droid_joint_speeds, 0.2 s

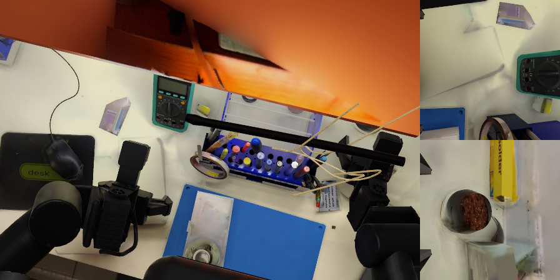R joints 0 -27 21 -90 -40 28 -23, 483 -256 39, 74 -2 -67, -3 -100 0, 84. L joints 22 37 -14 -132 89 56 72, 244 192 114, 34 0 -94, 0 -100 0, 107. Camera 163 20 1192, 20 6 -98, 26 -97 0

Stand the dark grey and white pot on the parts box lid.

[-0.18, 0.08, 0.05, 0.27, 0.07, -0.07, 0.10, 0.20, 0.00, 0.00, 0.00, 0.00, 0.00, 0.00, 0.00, 0.00]
